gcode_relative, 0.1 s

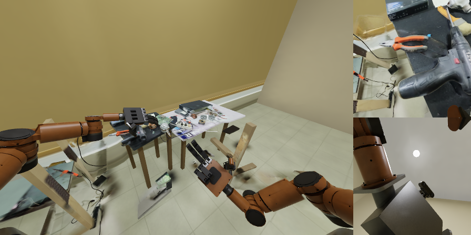R 422 -176 229, -36 0 93, -15 -99 -5, 150, tips -94 -45 167, -184 -206 116, -160 -231 112, -37 -90 42, -19 -109 35. L 782 277 119, 17 25 -95, 89 -45 5, 151, tips -95 46 167, -183 207 115, -160 232 111, -36 90 44, -18 109 35. Base. Camera 91 -1 657, 85 0 -53, 0 -100 0

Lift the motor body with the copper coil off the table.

M100 (base) 3.4 2.3 -0.6
